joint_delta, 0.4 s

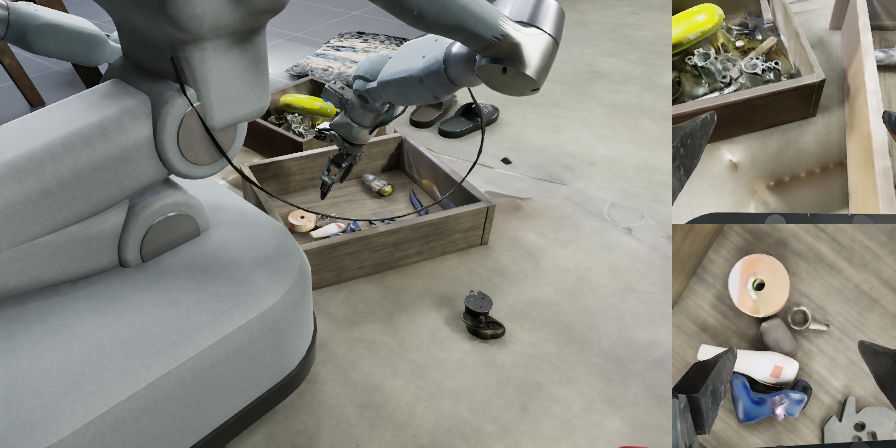R joints -9 58 -70 94 15 -36 -36, 299 17 117, -9 33 -94, 97 26 0, 82. L joints 119 -60 -47 -114 -25 6 15, 302 325 224, 79 -22 -57, -26 -97 1, 101. Camera -429 -732 775, 57 58 -59, 71 -70 0

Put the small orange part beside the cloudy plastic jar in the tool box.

R499532482528531455543499
